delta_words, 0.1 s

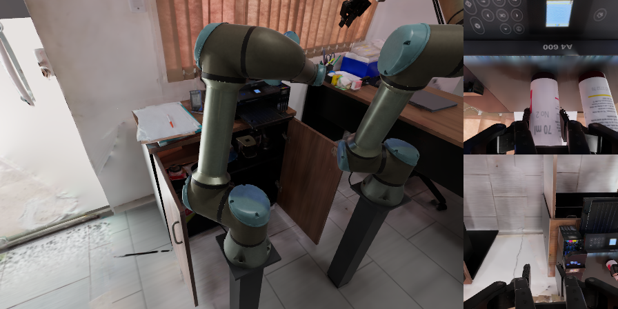R 475 178 1170, -19 91 38, -89 0 -46, 35. L 104 379 1243, -38 53 76, -89 1 -45, 37. Camera 944, 0 59 81, 100 0 0

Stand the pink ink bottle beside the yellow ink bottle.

R right 0 open 1 L down 3 close 37
